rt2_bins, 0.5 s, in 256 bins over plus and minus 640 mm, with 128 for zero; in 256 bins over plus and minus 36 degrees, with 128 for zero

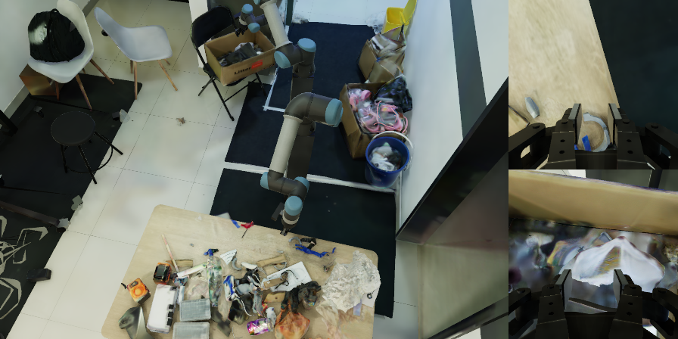R 488 -761 -60, 24 -25 -94, -72 -69 0, 40. L 79 960 86, 5 -3 -100, -44 -90 1, 26. Camera 169 1807 1887, 5 -55 -83, -100 -8 0

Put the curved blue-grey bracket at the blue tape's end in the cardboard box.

0 128 128 128 128 128 128 135 117 130 126 134 135 143 177
